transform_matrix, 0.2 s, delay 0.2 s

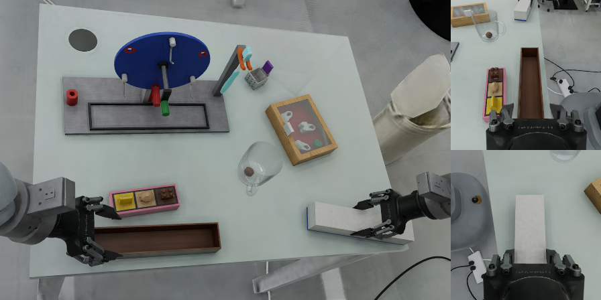R 383 -410 28, 6 34 -94, 98 -20 -1, 52. L 366 102 70, -1 -68 -73, -100 0 1, 66. Camera 161 195 880, 40 -33 -86, -13 -94 31
right matrix: 0.190 0.980 0.063 0.383 0.920 -0.200 0.336 -0.410 0.342 -0.006 -0.940 0.028; gripper: 0.052
left matrix: 0.010 -1.000 -0.008 0.366 -0.734 -0.002 -0.679 0.102 0.679 0.013 -0.734 0.070; gripper: 0.066

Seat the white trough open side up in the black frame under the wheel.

right matrix: 0.214 0.975 0.067 0.390 0.874 -0.221 0.432 -0.390 0.436 -0.034 -0.899 0.087; gripper: 0.038
left matrix: 0.225 -0.974 -0.030 0.382 -0.441 -0.074 -0.894 0.065 0.869 0.215 -0.446 0.107; gripper: 0.072
